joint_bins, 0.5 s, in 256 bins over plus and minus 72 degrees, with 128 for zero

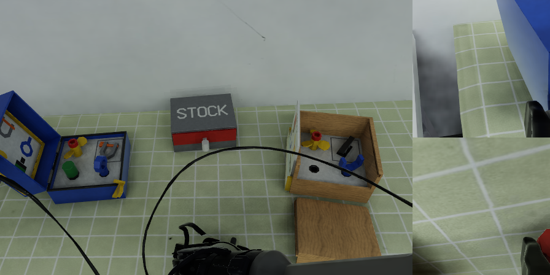R joints 68 121 -77 -39 54 -71, 256 24 30, 48 -16 -86, 31 95 0, 22. L joints 44 97 -37 76 -46 -40, 361 431 119, 86 -12 -50, -14 -99 0, 15. Camera 24 42 581, 67 2 -74, -1 -100 -4

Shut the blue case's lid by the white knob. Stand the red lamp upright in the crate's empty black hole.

128 126 127 129 130 126 43 128 128 128 128 128 128 26
